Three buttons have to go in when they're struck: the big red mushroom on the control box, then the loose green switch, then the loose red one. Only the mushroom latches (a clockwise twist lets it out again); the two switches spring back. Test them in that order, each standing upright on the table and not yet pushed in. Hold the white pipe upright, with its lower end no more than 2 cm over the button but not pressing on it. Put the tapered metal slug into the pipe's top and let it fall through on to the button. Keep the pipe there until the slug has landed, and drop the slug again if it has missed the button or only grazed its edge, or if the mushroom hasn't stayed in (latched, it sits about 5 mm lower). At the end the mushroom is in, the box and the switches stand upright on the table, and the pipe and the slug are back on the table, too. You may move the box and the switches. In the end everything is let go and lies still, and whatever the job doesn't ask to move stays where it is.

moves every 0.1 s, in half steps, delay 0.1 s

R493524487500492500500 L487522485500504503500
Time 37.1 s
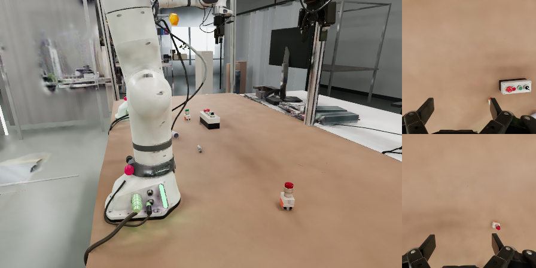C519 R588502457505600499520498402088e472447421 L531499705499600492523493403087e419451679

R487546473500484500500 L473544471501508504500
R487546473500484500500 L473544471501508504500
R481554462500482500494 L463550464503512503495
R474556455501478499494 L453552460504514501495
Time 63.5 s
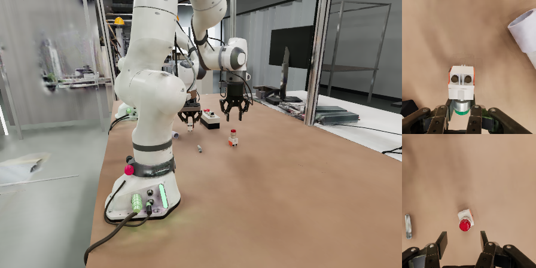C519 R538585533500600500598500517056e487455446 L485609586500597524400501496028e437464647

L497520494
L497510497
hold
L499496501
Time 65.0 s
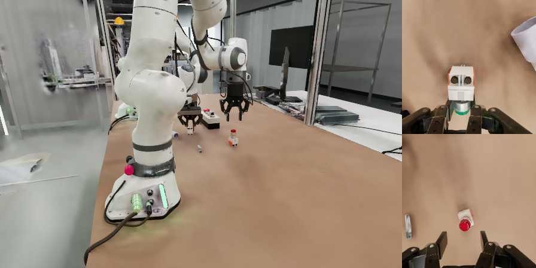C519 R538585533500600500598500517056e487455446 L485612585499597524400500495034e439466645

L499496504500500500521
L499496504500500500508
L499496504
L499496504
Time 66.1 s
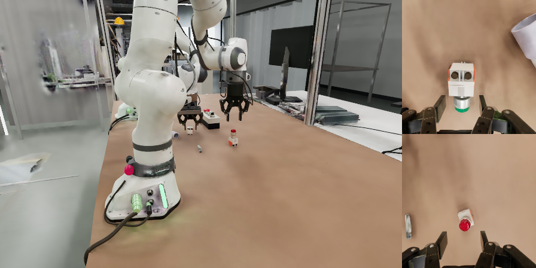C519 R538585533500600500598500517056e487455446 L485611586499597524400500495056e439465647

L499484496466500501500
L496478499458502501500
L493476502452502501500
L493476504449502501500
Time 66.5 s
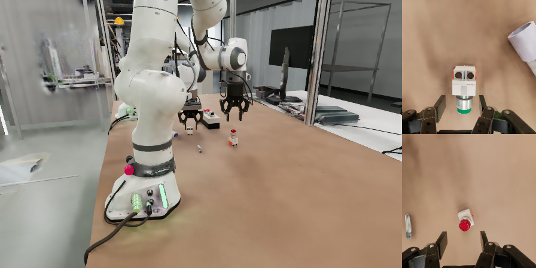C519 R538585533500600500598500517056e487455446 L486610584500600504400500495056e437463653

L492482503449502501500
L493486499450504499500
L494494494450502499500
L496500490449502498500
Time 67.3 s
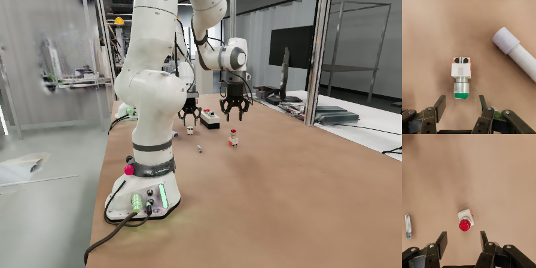C519 R538585533500600500598500517056e487455446 L484608588503591458400502498056e442464675

L509518456459500505500
L509516456466502503500
L512508459476502502500
L515502464484502502500
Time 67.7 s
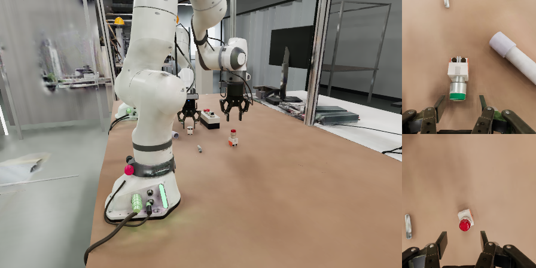C519 R538585533500600500598500517056e487455446 L482611586501584445400500498056e450473685

L519498469489500500500
L522496471490500499500
L524496473491500497500
L521496473493500499500
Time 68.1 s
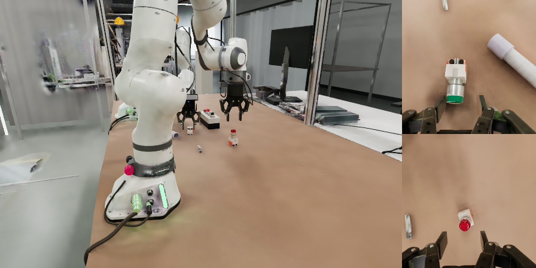C519 R538585533500600500598500517056e487455446 L483611586501583444400500498056e452476687

L518498476493500499500
L511500480
L504504487
L500504492
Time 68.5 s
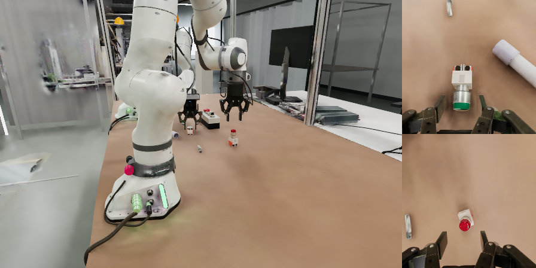C519 R538585533500600500598500517056e487455446 L485611583501581441400500498056e453477688

L499502499
hold
L502500507
L502500507
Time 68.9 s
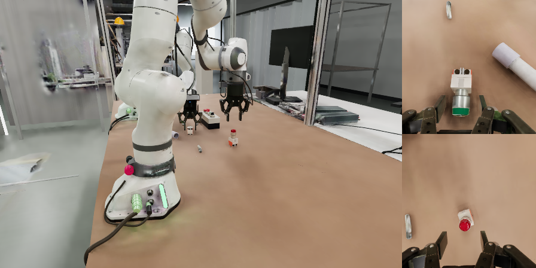C519 R538585533500600500598500517056e487455446 L485611582501580440400500498056e455479688

L502500507
L502500507
L502500507
L500500506
L500498506
L500498506
L500498506
L500498506503500500460
L500498506503500500460
L499498504503500500460
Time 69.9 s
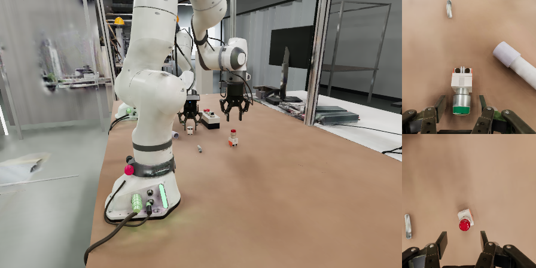C519 R538585533500600500598500518056e487455446 L485611582501580441400500498039e454479688

L497498503501500501461
L496500501501500501472
L494500503501500501472
L493502502500500503472
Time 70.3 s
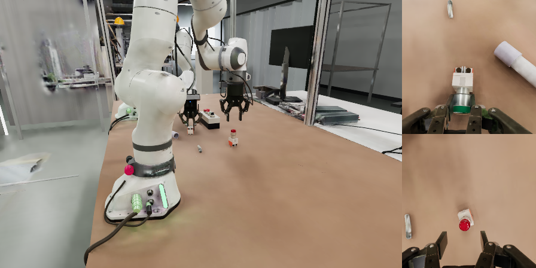C519 R538585533500600500598500518056e487455446 L485611582502581441400501498028e454478688

L493502502
L496500501
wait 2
L497468503
L497436503501500501490
L493424516517498503490
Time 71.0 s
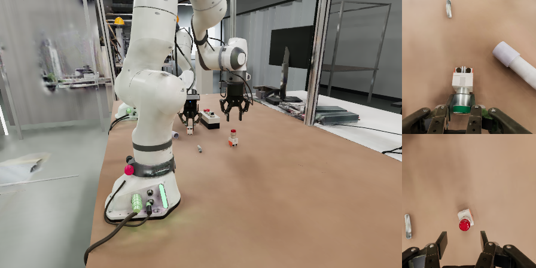C519 R538585533500600500598500518056e487455446 L484609582500581441400499498028e451475688

L491424536533496501490
L487448551548496499490
L485464555558496498490
L488476555561494498490
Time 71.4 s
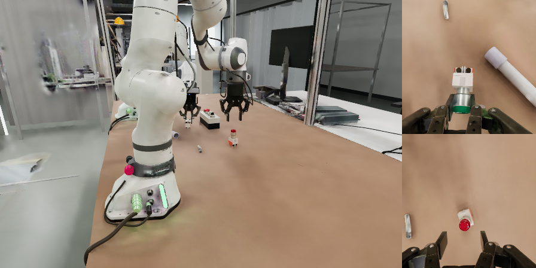C519 R538585533500600500598500518056e487455446 L481601587496590456400495498028e440465685

L492476548559494496490
L498476540558494495490
L502472530554496496490
L506470523551496496490
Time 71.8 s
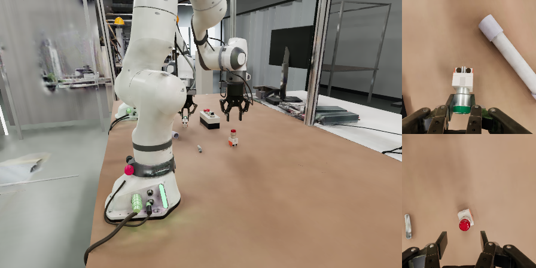C519 R538585533500600500598500518056e487455446 L476601597496599488400495494028e427454671

L506470520549498498490
L506474520548498499490
L502480518547500503490
L499484516547500506490
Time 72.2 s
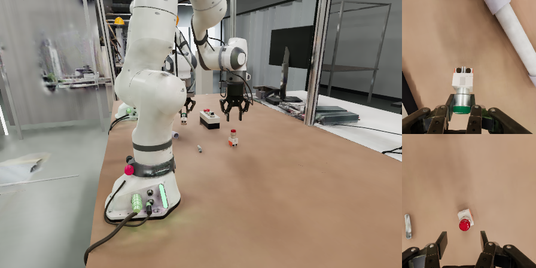C519 R538585533500600500598500518056e487455446 L475597604498598519400499491028e421452663

L495490511545500508490
L489500506544498512490
L483512503544498515490
L480522503544498518490
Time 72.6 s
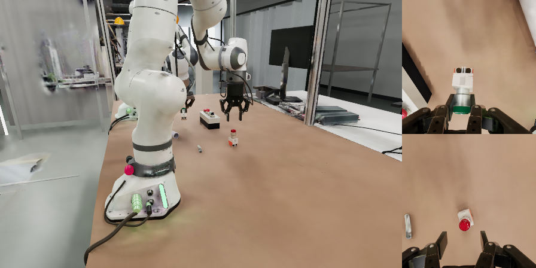C519 R538585533500600500598500518056e487455446 L474591612500589546401505489028e423454658

L477528503544496520490
L476532505546496522490
L476532507546496522490
L477548506543496522490
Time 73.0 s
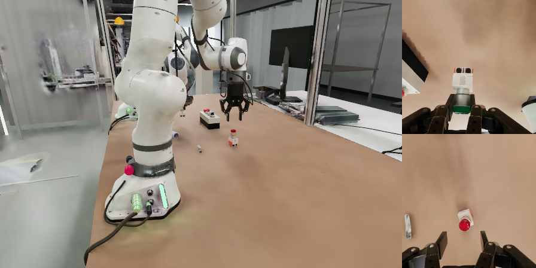C519 R538585533500600500598500518056e487455446 L471588618496573568401507488028e433460653

L480560503536496521490
L484564496526498519490
L487568490514498520490
L490566485506498517490
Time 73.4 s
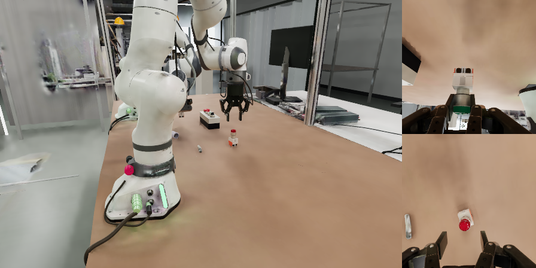C519 R538585533500600500598500518056e487455446 L469591620494560580401507487028e441467647

L491560483502500516490
L491556483499500516490
L490552485499502516490
L488554483499502516490
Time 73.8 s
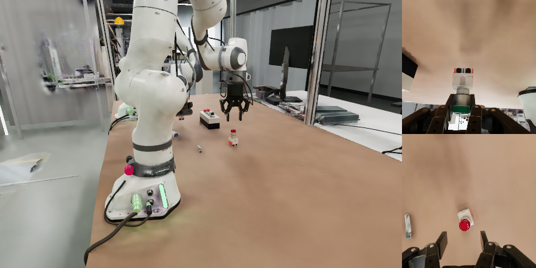C519 R538585533500600500598500518056e487455446 L469594621493559580401507486028e444470645

L490558482499502516490
L488558480499502516490
L488554480497500514490
L487550482497500514490
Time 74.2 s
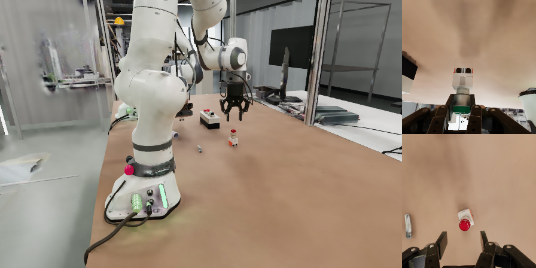C519 R538585533500600500598500518056e487455446 L469595621493559581401507486028e444471645

L487548482496500516490
L488546483496502516490
L488546483496502516490
L488544483497502514490
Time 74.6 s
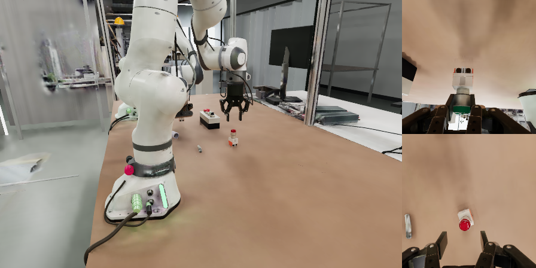C519 R538585533500600500598500518056e487455446 L469596620492559580401506486028e446472644

L488538489497502514490
L490528493499502510490
L494516497499502507490
hold
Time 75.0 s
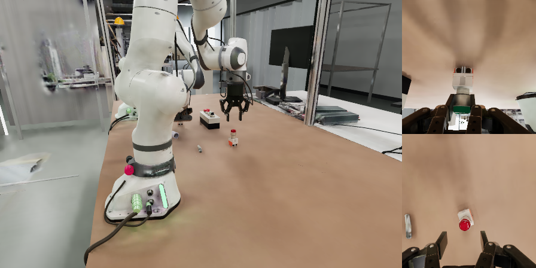C519 R538585533500600500598500518056e487455446 L468602618489559580401500486028e448476643

hold
hold
hold
hold
